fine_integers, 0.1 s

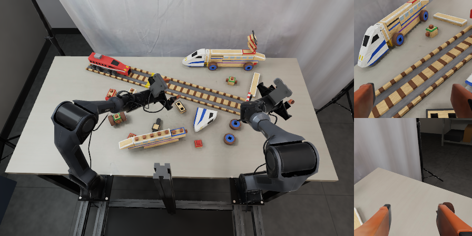R 311 -433 219, 55 -76 -34, -83 -54 -14, 51. L 390 2 151, 60 -70 -39, -80 -55 -24, 82. Camera -192 -49 903, 50 3 -86, 3 -100 -2
31133,-43276,21876,19332,-11730,14662,5079,38978,198,15131,20106,-12643,15090,8172

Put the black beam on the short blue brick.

31154,-43257,21872,19339,-11726,14665,5100,37797,864,11427,20372,-12281,14018,8306
